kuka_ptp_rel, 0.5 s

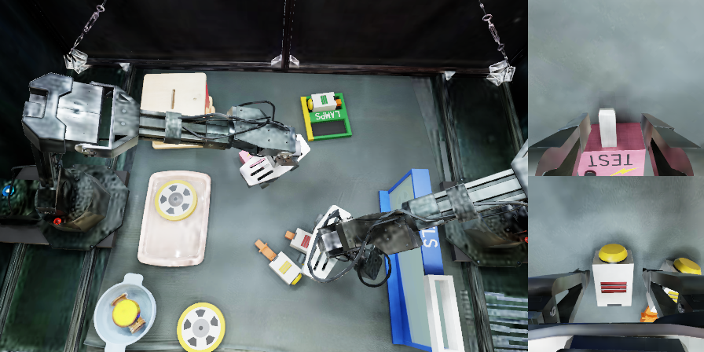R joints 13 15 23 -8 43 -135, -70 -65 24, 7 16 -98, -90 43 1, 57. L joints 8 28 -5 9 72 -122, 84 28 54, 14 11 -98, -58 82 1, 43. Camera -201 28 784, 36 2 -93, 4 -100 -1

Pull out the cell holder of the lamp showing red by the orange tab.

R: GRIP(57.1)
L: PTP_REL {A1 -0.92, A2 -5.52, A3 7.42, A4 -9.92, A5 -10.92, A6 -7.72}
L: GRIP(44.2)
